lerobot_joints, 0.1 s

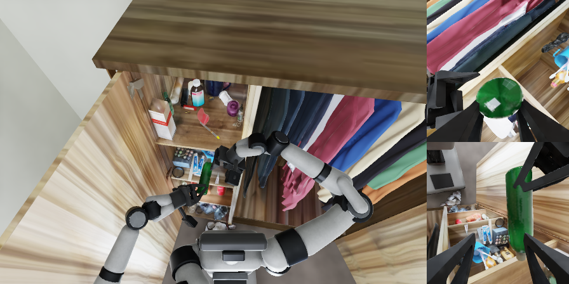R joints -90 62 -51 -124 35 -27 -79, 262 30 82, -15 51 -85, 17 86 48, 61. L joints -148 112 -117 -135 -24 -47 -12, 209 96 55, 54 -74 -39, 27 59 -76, 36. Camera -107 44 860, 54 1 -84, -1 -100 -2
{"right_j1.pos": -89.6, "right_j2.pos": 61.9, "right_j3.pos": -50.9, "right_j4.pos": -124.0, "right_j5.pos": 34.5, "right_j6.pos": -26.7, "right_j7.pos": -78.9, "right_grip.pos": 68, "left_j1.pos": -148.3, "left_j2.pos": 112.1, "left_j3.pos": -116.7, "left_j4.pos": -135.1, "left_j5.pos": -24.3, "left_j6.pos": -47.3, "left_j7.pos": -12.3, "left_grip.pos": 40}

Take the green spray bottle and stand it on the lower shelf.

{"right_j1.pos": -89.6, "right_j2.pos": 60.5, "right_j3.pos": -50.4, "right_j4.pos": -122.8, "right_j5.pos": 35.8, "right_j6.pos": -26.0, "right_j7.pos": -78.7, "right_grip.pos": 69, "left_j1.pos": -148.3, "left_j2.pos": 111.9, "left_j3.pos": -117.8, "left_j4.pos": -134.7, "left_j5.pos": -25.4, "left_j6.pos": -48.4, "left_j7.pos": -8.6, "left_grip.pos": 28}
